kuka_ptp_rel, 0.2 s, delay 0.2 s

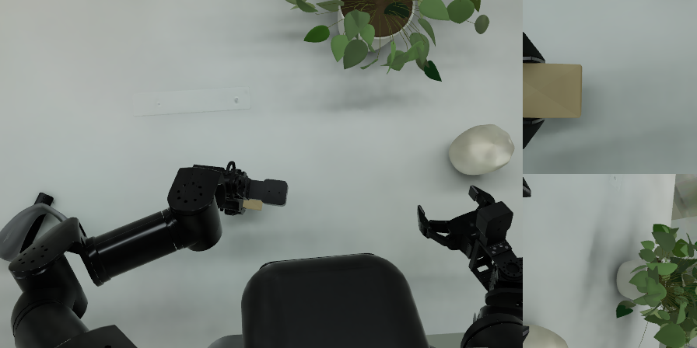R joints 56 -7 -23 -135 -8 23 30, 264 -318 191, 80 24 -55, 28 -96 -2, 107. L joints -28 39 -77 -111 -22 53 -58, 302 89 62, -3 -19 -98, -98 21 -1, 48. Camera 167 51 1186, 16 -1 -99, -7 -100 0

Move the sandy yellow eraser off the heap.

L: PTP_REL {A1 0.12, A2 -1.75, A3 -0.67, A4 3.61, A5 -0.05, A6 -1.92, A7 0.87}
L: GRIP(3.9)
